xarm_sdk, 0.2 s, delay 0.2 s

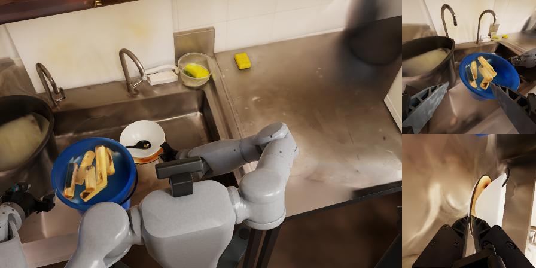R 480 16 41, 64 50 -59, 47 36 81, 3. L 252 394 331, 74 -34 -59, -40 -92 2, 83. Camera -489 75 1566, 56 -13 -82, -22 -98 0
right.set_servo_cartesian([479.5, 16.2, 41.0, 126.2, -0.3, 127.8])
right.set_gripper_position(28)
left.set_servo_cartesian([251.7, 393.8, 331.4, 178.0, -54.0, -22.1])
left.set_gripper_position(850)

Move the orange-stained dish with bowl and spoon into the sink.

right.set_servo_cartesian([478.1, 17.3, 31.5, 126.1, -0.3, 128.1])
right.set_gripper_position(0)
